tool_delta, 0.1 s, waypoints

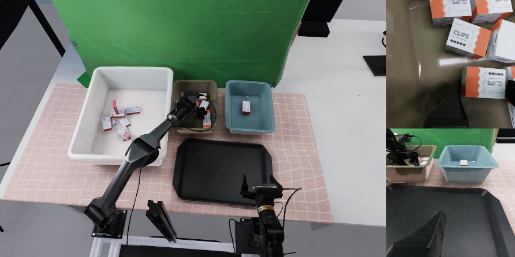R 260 890 298, 1 31 95, 100 -1 0, 100. L 14 993 673, 17 89 43, 98 -10 -18, 63. Camera 1029, 1 86 51, 100 -1 0

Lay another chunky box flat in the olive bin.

R500500500 L505505469500500499501
